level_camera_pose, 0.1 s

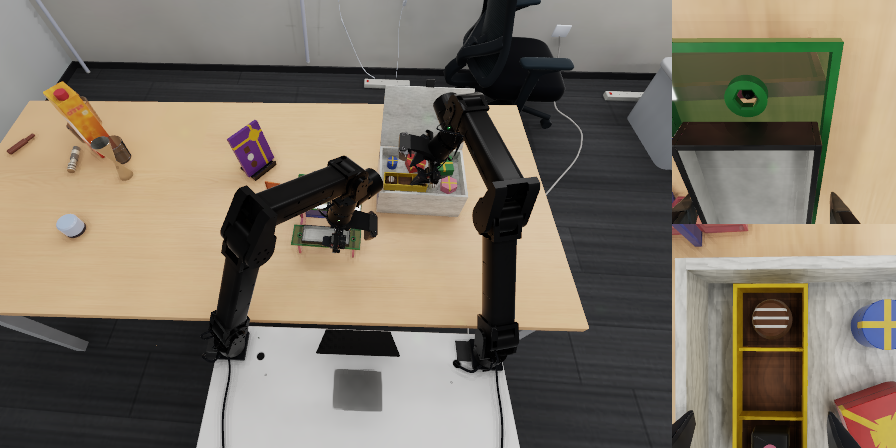R 202 777 625, -42 91 1, 9 3 100, 61. L -22 833 465, -17 99 1, -9 -1 -100, 60. Camera 905, -1 86 51, 100 2 0
R550694406458591501509503600061 L495708366483599501491499400060

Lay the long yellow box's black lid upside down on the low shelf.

R547699407458591503509501600061 L495707366483599501491500400060
